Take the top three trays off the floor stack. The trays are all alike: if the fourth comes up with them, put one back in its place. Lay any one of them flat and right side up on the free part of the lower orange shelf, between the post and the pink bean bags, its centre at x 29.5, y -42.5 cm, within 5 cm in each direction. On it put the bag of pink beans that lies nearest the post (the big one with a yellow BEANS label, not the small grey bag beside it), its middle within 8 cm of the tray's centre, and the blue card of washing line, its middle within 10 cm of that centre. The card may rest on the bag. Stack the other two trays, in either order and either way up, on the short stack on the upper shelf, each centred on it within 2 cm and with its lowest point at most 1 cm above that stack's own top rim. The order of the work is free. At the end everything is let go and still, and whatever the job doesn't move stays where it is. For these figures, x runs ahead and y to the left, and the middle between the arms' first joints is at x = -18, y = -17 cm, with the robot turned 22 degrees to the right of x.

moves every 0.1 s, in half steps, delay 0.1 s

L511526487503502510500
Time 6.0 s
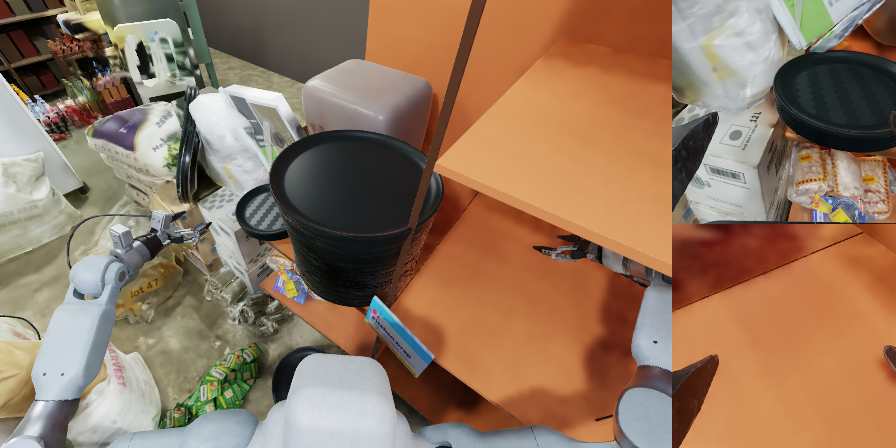C548 R654676396464559572591506541102e628649270 L399669415543524587590498456102e364680263

L520550475509504519495
L529570466508506523495
L520550477503504514500
L520548479503504514494
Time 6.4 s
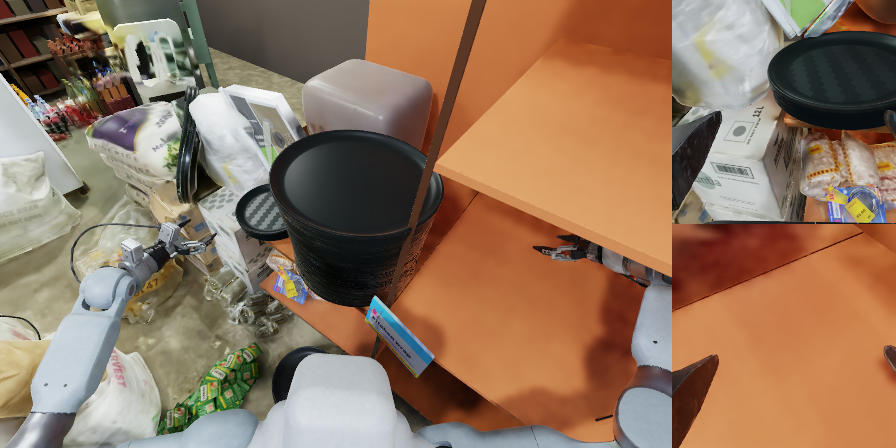C548 R654676396464559572591506541102e628649270 L403678410542524587588511455098e366676256

L520552475506504521495
L529570466506506523500
L520544477503504512500
L520544477503504514495
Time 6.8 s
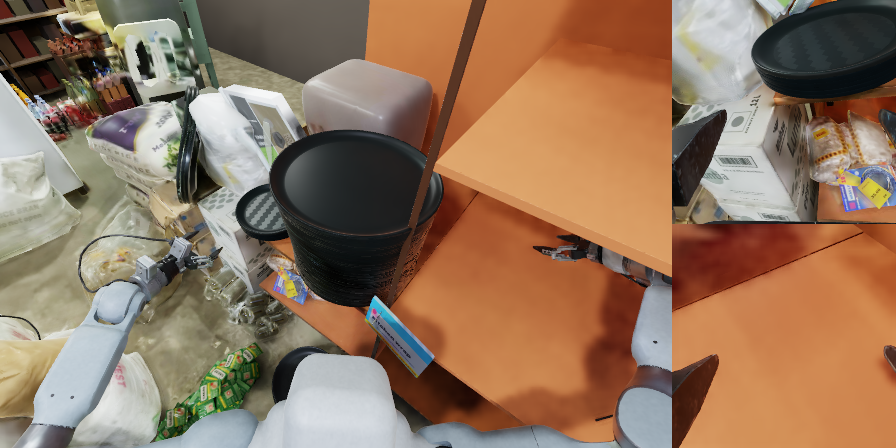C548 R654676396464559572591506541102e628649270 L407688406541526587585524453093e368673250

L520550475508504521495
L531568466508506523500
L522546478503504512500
L520544477503504512494
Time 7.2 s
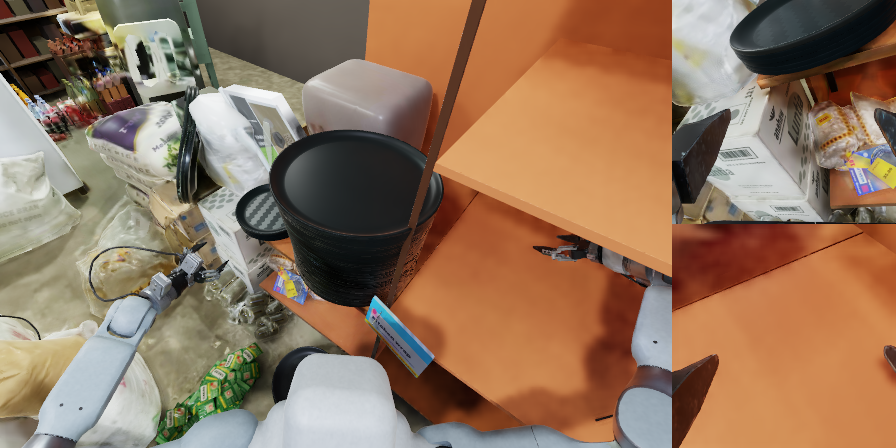C548 R654676396464559572591506541102e628649270 L410697401540527588580537452089e370670246

L520550475509506519494
L529568466506506523500
L520546477503504512500
L520546475503504510495
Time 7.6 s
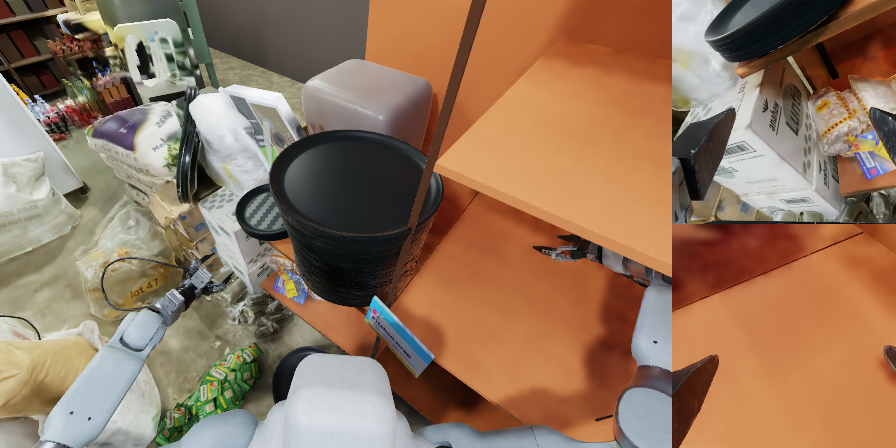C548 R654676396464559572591506541102e628649270 L414706396540527588573549452083e372667243

L518554471507506519495
L529570462506508521500
L527568462509508519494
L527570460509508517495
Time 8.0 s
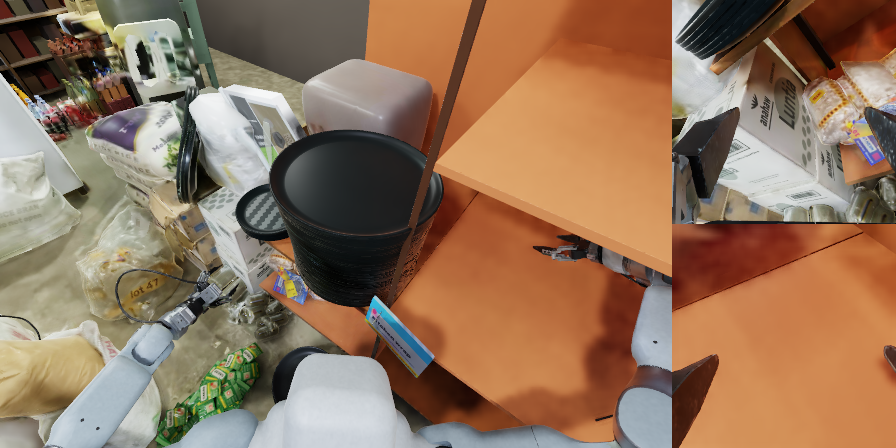C548 R654676396464559572591506541102e628649270 L418716391540526588563562453078e374665242

L525570460507508517500
L523568460507510515494
L521566460509512515494
L519568459509510515500
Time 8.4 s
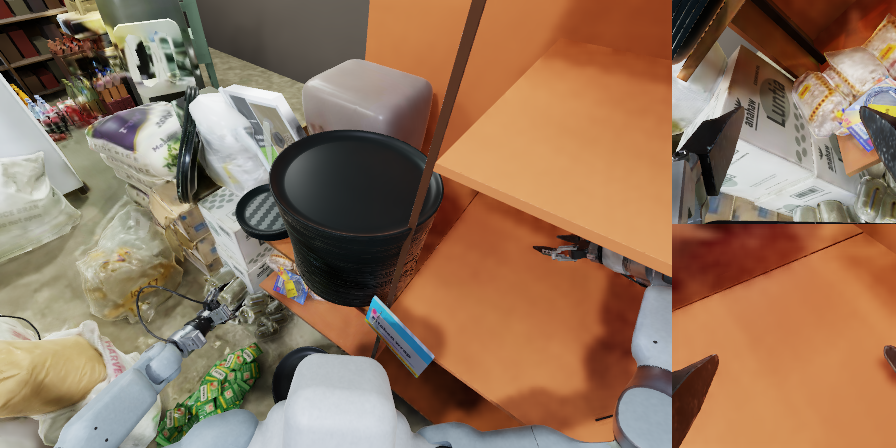C548 R654676396464559572591506541102e628649270 L422729384543525587551573454072e374664242

L521568458507512513493
L521566456507514511494
L517566455509512511500
L512566455509512511493
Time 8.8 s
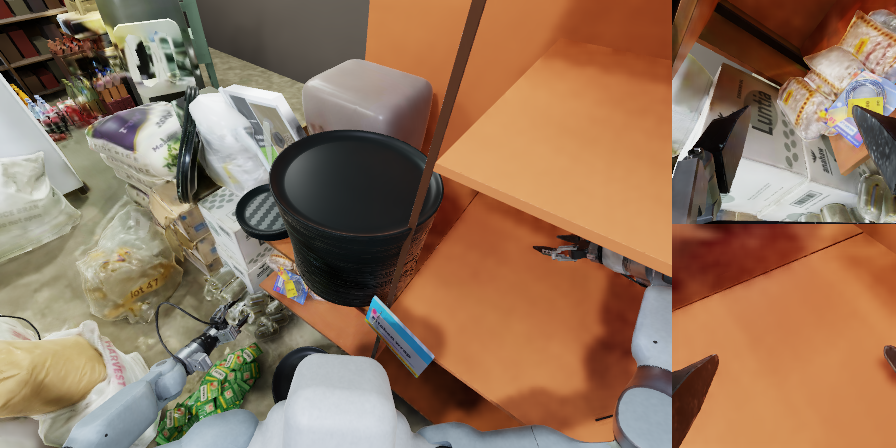C548 R654676396464559572591506541102e628649270 L427741375548522585539581456064e372665245

L514566455507514511494
L509566457507514511500
L504542474504508504500
L502542472504508504494
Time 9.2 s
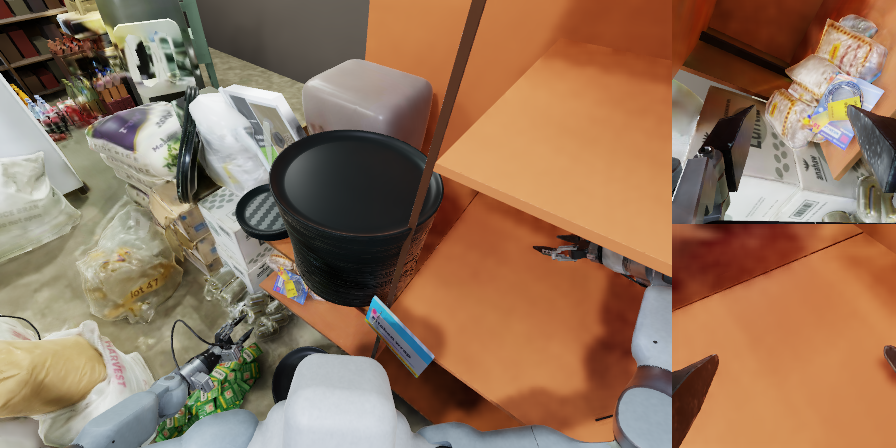C548 R654676396464559572591506541102e628649270 L430752367555521581528587459059e370669249

L509548461510514507494
L510564451509518509495
L500544470504510504500
L500542472504510504493
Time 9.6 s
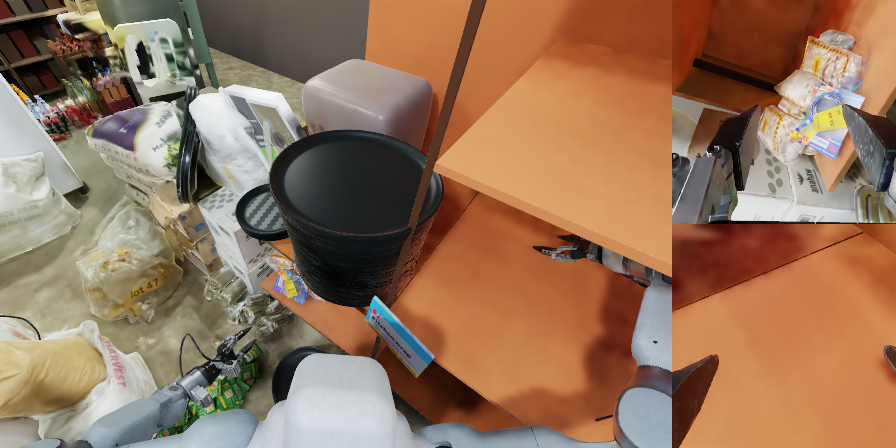C548 R654676396464559572591506541102e628649270 L432761359562518576520590462053e367673254

L507546460510516505494
L506562450510520507500
L498544468504510504500
L498542470504512504494
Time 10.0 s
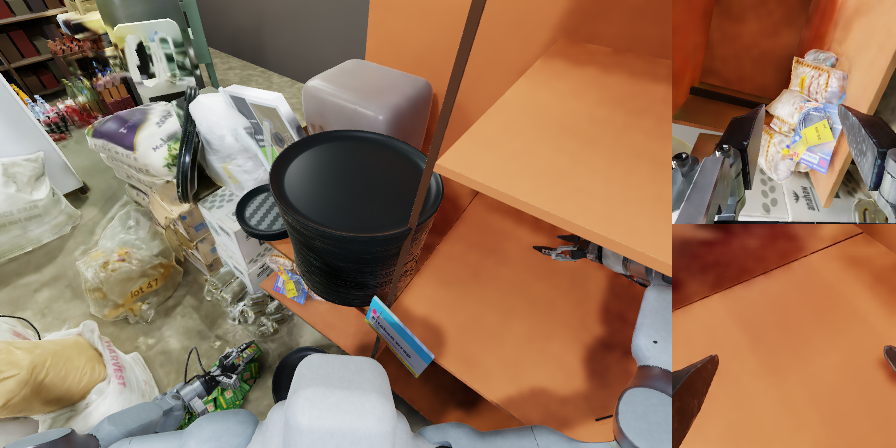C548 R654676396464559572591506541102e628649270 L434769352569516570513593466047e365678260

L505548456508518505494
L504562448510520507495
L498544468504512504500
L500542468504514504493
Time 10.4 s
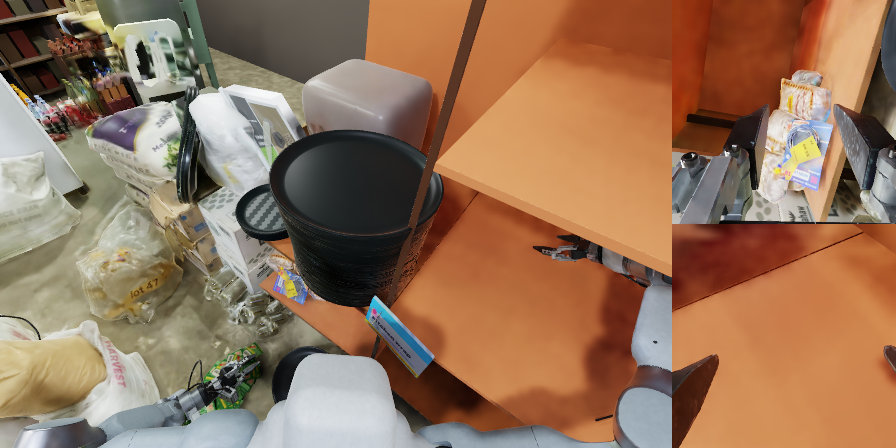C548 R654676396464559572591506541102e628649270 L436777344577514563507595470042e363683267

L505548456510518505494
L506562446510522507500
L501542466504514504500
L498540468504512504494
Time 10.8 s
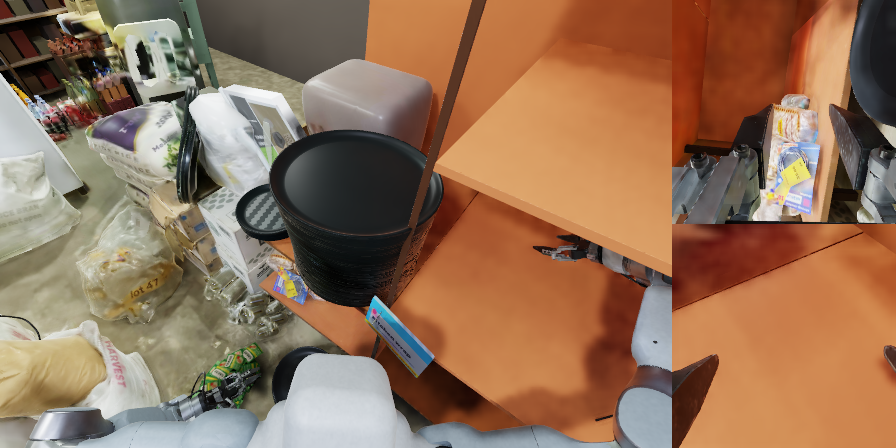C548 R654676396464559572591506541102e628649270 L437786336584512553501597476036e362690274

L505548456508518505494
L508560444510522507495
L501540466506514504500
L501540466504514504493
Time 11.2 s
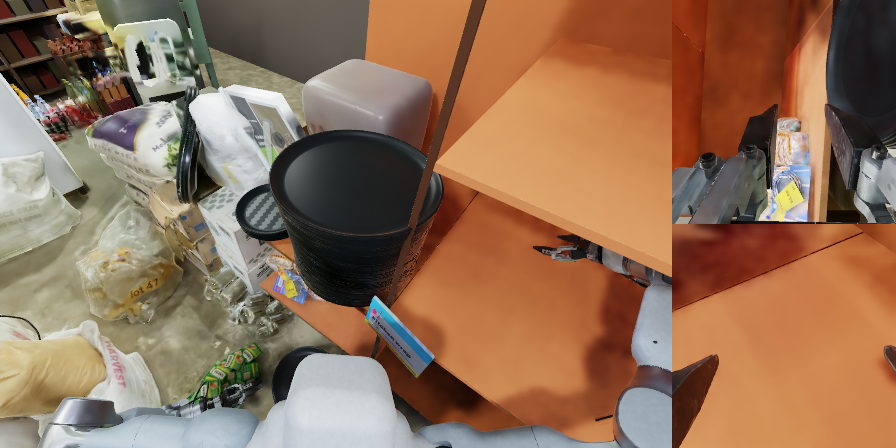C548 R654676396464559572591506541102e628649270 L439794328589512544496598482030e362696281

L503548456508518505494
L506556450510520505500
L501542464506514504500
L500534472504512504494
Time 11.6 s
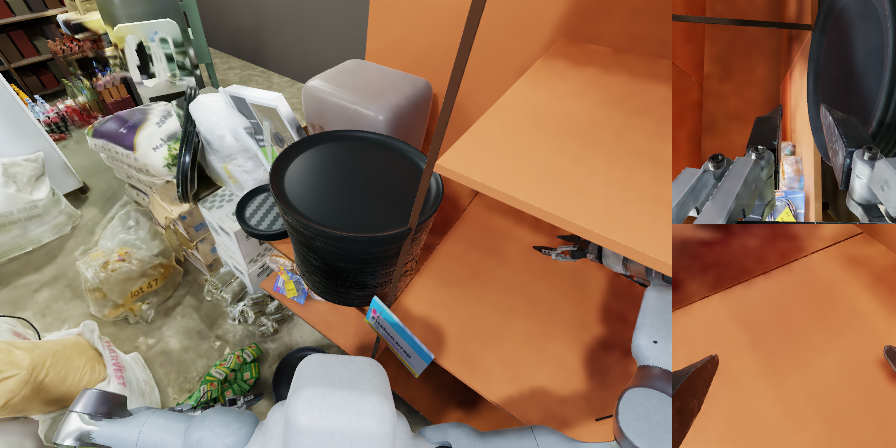C548 R654676396464559572591506541102e628649270 L440802321593512534492599488025e363703286

L502530472504512502494
L504528472504512502495
L502524478504508502500
L499520482504506502500
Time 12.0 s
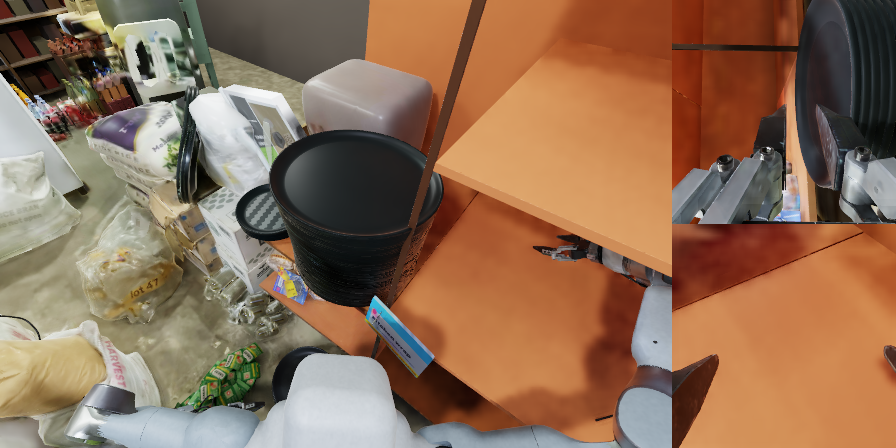C548 R654676396464559572591506541102e628649270 L440808316595512527489599492019e364708289

L501516484502506502500
L501514486502506502500
L501514488
L501514486502506502500
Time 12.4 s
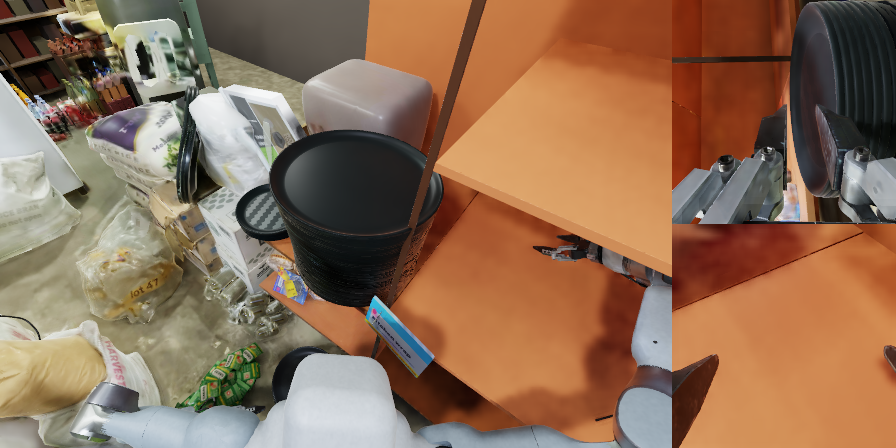C548 R654676396464559572591506541102e628649270 L441810314596513524488599495019e365710291

L501514486502506502500
L499508492
L498504494
L498502496
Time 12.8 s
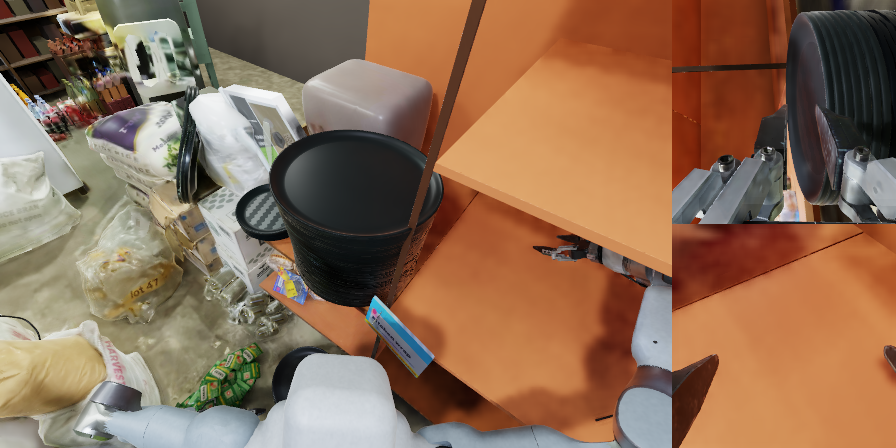C548 R654676396464559572591506541102e628649270 L441812312597514522487599496019e365711291

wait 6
L510506507498486504500
L519512514495470508500
L525510510493464508500
L527510508494464506500
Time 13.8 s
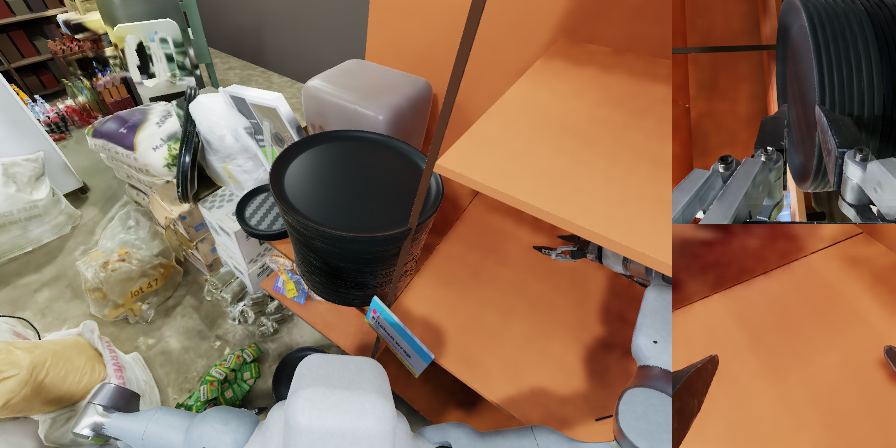C548 R654676396464559572591506541102e628649270 L442815314592518534483598493019e365711290

L527510510494464506500
L527512508493464508500
L528508506496474504500
L526504504496484502500
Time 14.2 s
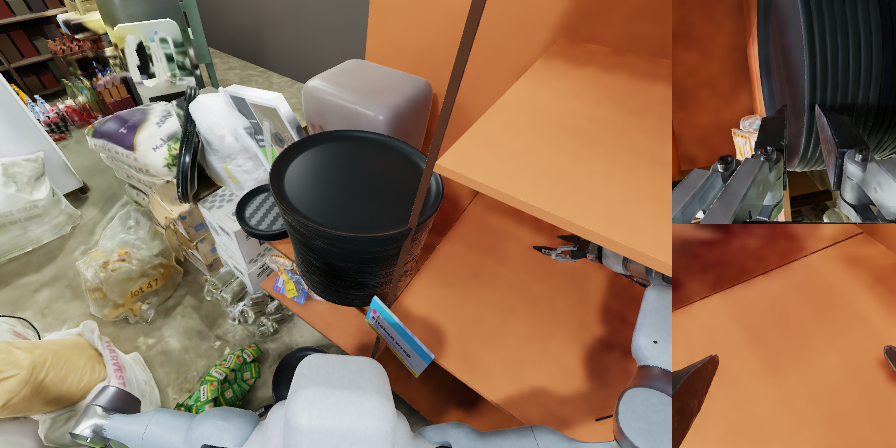C548 R654676396464559572591506541102e628649270 L447817317580525555480597486019e365712289

L519504510498492500500
L517502511
L513502513498500502500
L511502513496500506500
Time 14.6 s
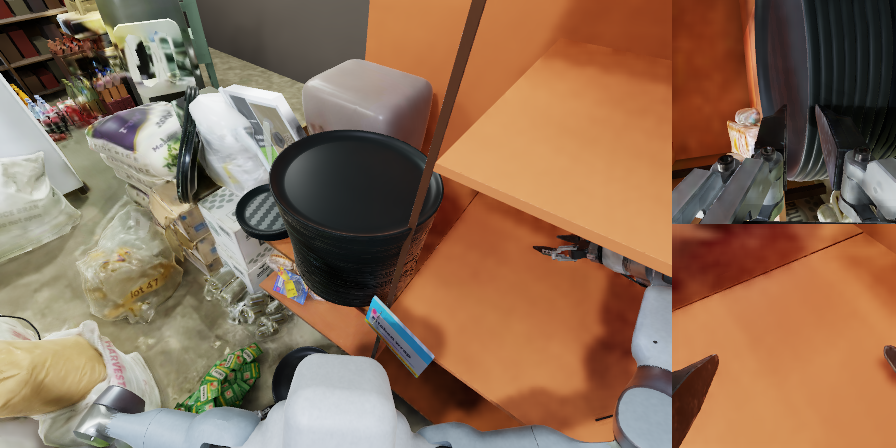C548 R654676396464559572591506541102e628649270 L450819318577526558480597483018e365713289

L513494515493500510500
L515492515489500513500
L515490517484498521500
L519488519482498525500
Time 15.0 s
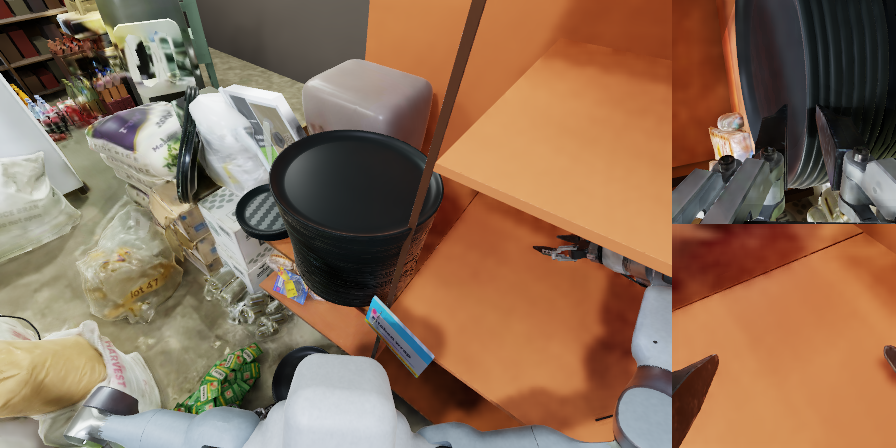C548 R654676396464559572591506541102e628649270 L452820319574538555471593476018e364707287

L522486522480498527500
L526486524480500527500
L530488526482500523500
L532490527485500519500
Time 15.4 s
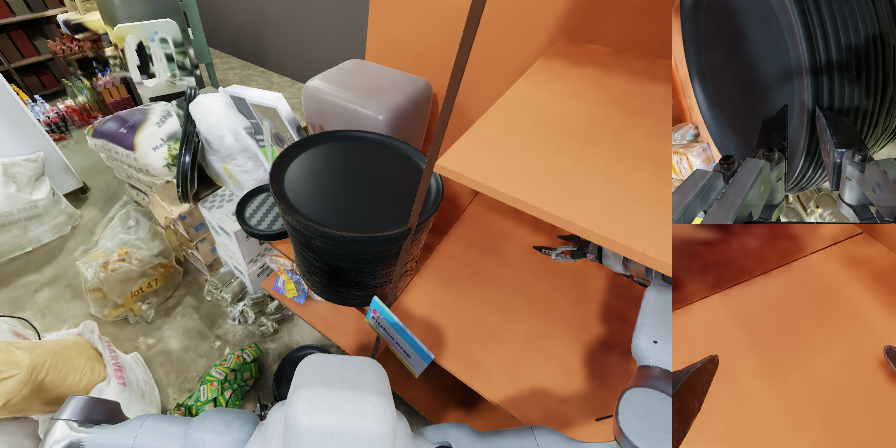C548 R654676396464559572591506541102e628649270 L454821321563561548452579462017e362697281

L532496525489500513500
L532502527495500508500
L530512524
L530516524502500496500
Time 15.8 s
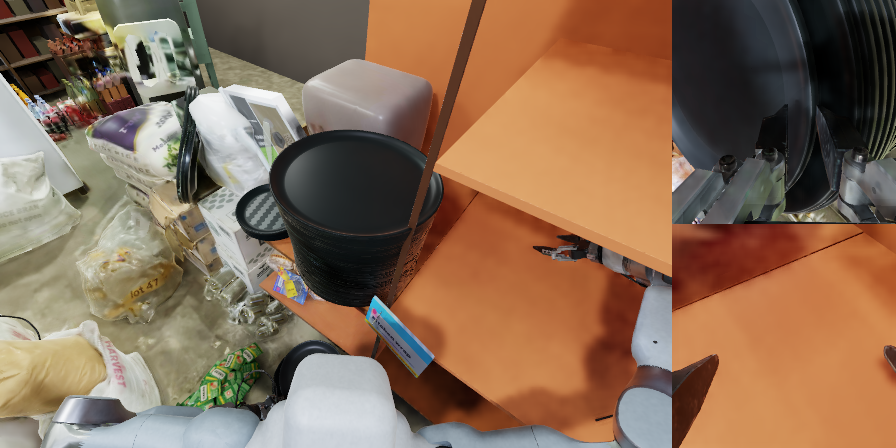C548 R654676396464559572591506541102e628649270 L459822325557570543445571456017e362697282

L515512515502500496492
L500508506500498500492
L494504502500498500485
L496504500500500500489
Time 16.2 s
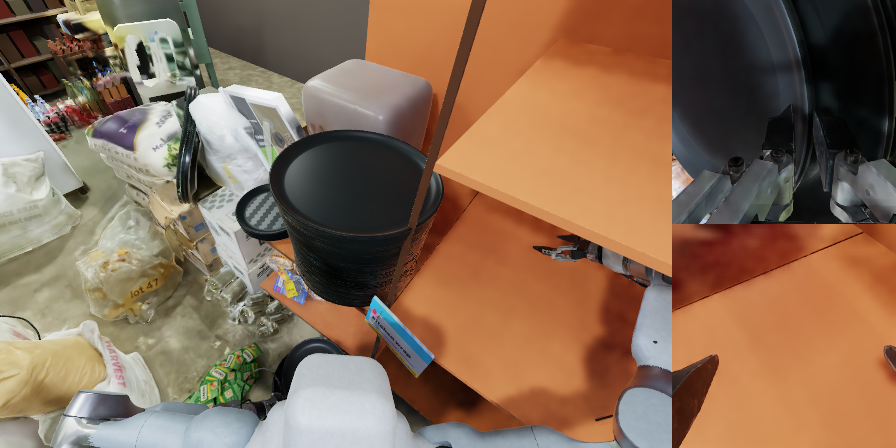C548 R654676396464559572591506541102e628649270 L462824327558569543446572457012e363701285

L498488500507500492490
L498470500513500483490
L494446496513500483491
L492432495509500489493
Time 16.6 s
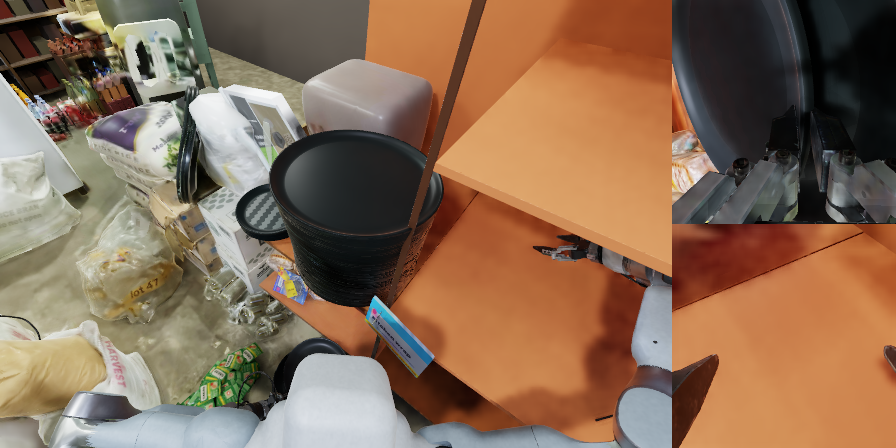C548 R654676396464559572591506541102e628649270 L462820328563561548452579462008e363700284

L498450498505498492495
L508476503502500496495
L506494502500500498495
L504494502
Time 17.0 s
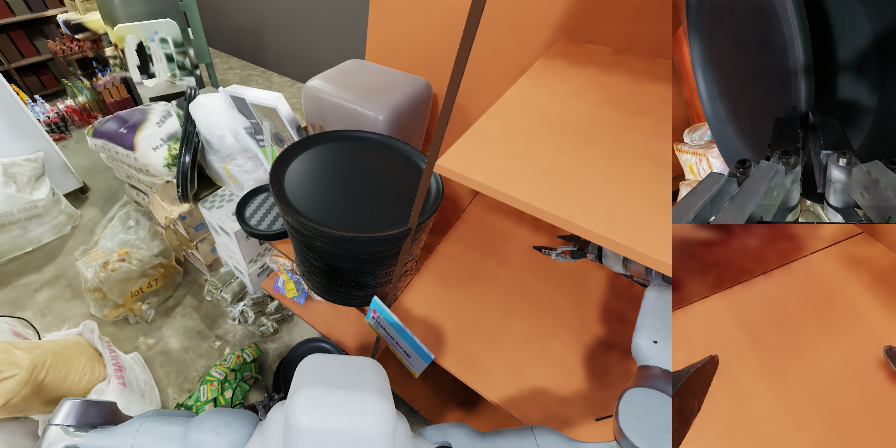C548 R654676396464559572591506541102e628649270 L461813327565558549455582464007e362695280

L504494504
L502496502
L502496502
L502496502
hold
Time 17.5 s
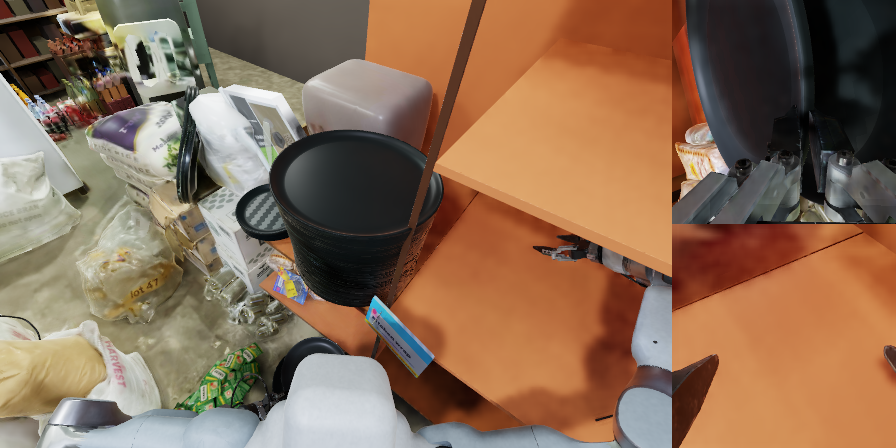C548 R654676396464559572591506541102e628649270 L461813327566557549456582464007e362695280

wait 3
L516498525500498500495
L530496550500494500495
L538490559
L540490559502496500495
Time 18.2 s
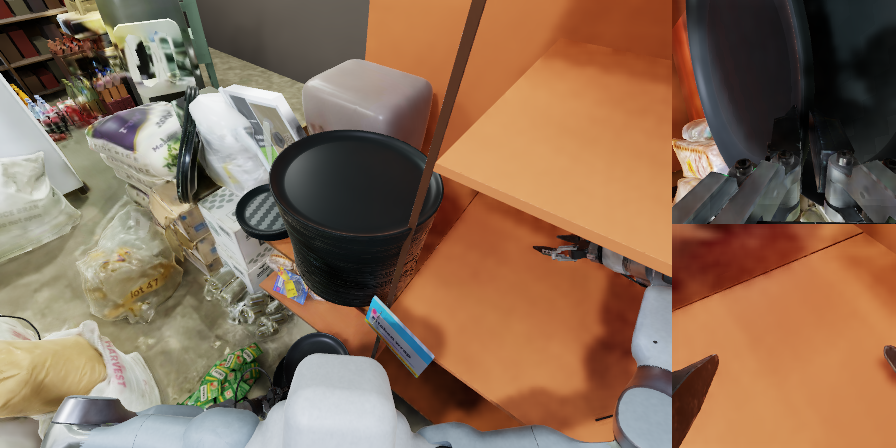C548 R654676396464559572591506541102e628649270 L464812332564558551457582462007e362697282

L539492563502494500495
L538490557
L538492555502496500495
L539498561
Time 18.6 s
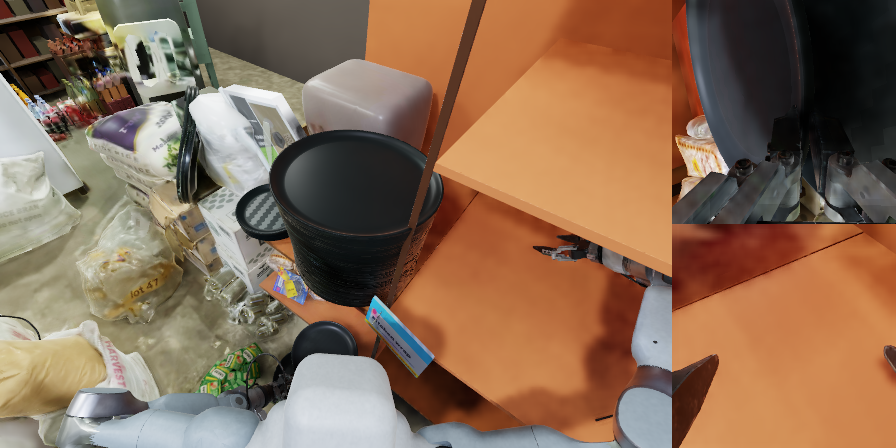C548 R654676396464559572591506541102e628649270 L471812343562558553458582461007e363704287

L540494555502496498495
L540498555
L542506555500496502495
L540502551
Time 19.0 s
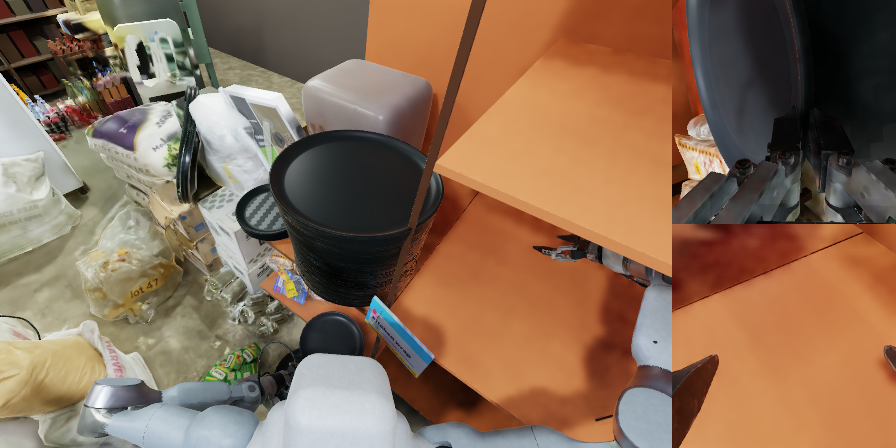C548 R654676396464559572591506541102e628649270 L479812354561558555459582459007e366711294

L542502549502498500495
L546510552
L544508550502496500495
L544510548
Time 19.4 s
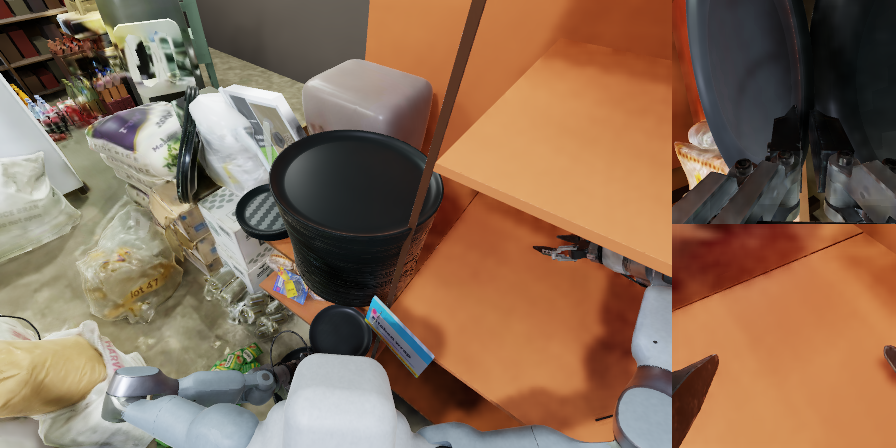C548 R654676396464559572591506541102e628649270 L489813363560558556460582458007e371719303

L551514546
L547512544500498502495
L545512546
L543514543
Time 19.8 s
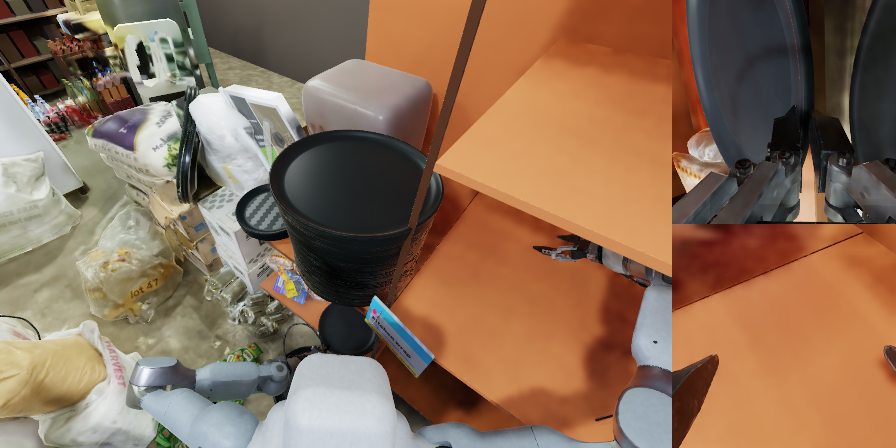C548 R654676396464559572591506541102e628649270 L498815370558558556460581457007e377727311

L539514539e532538523
L522510528e519530508
L517512519500498502495
L515518515
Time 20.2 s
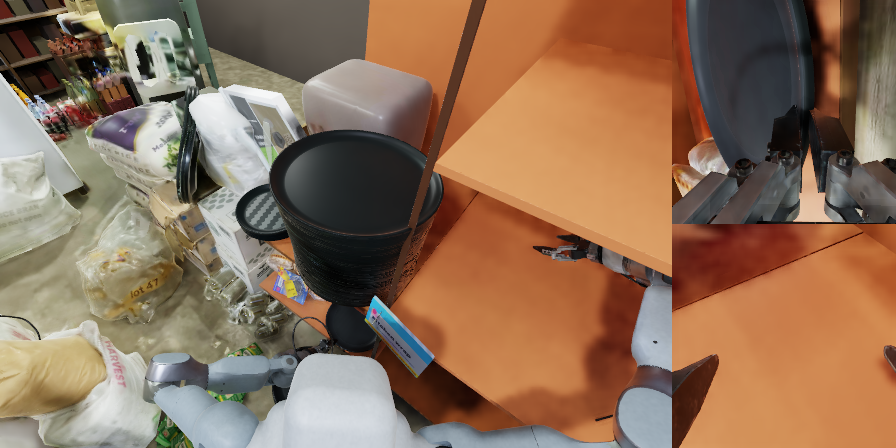C548 R654676396464559572591506541102e628649270 L505817376558558557460581457007e383733316

L517516517
L509514513
L503514508
L502516504498498502495
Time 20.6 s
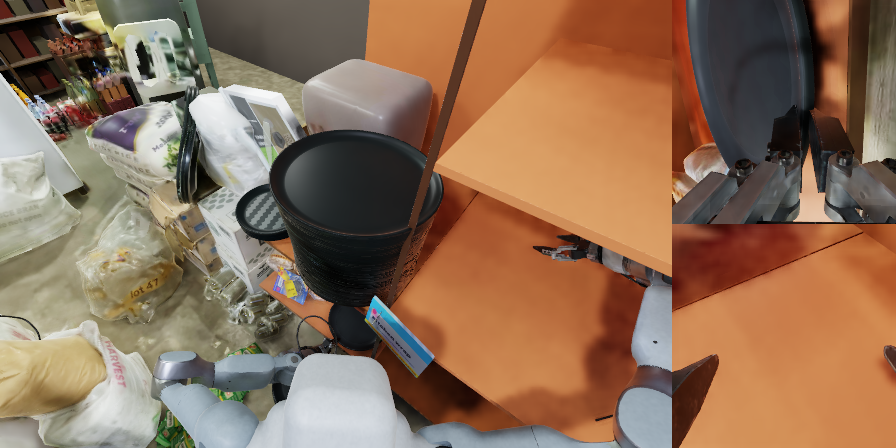C548 R654676396464559572591506541102e628649270 L508820379558559557460581457007e385736318

L500518502e505518490
L500518502e505520488
L500514502
L498508502500500502514
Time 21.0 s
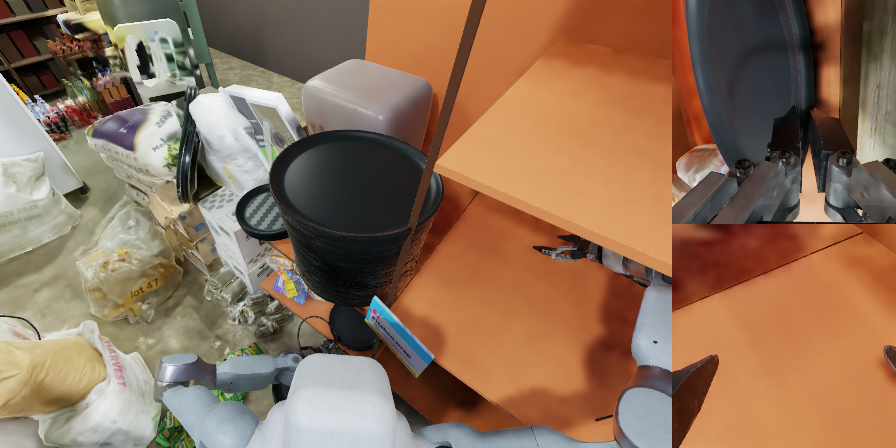C548 R654676396464559572591506541102e628649270 L508822379557559557460581456007e386738317

L498504502500500502511
L498504502500500502508
L498504502
L500504502
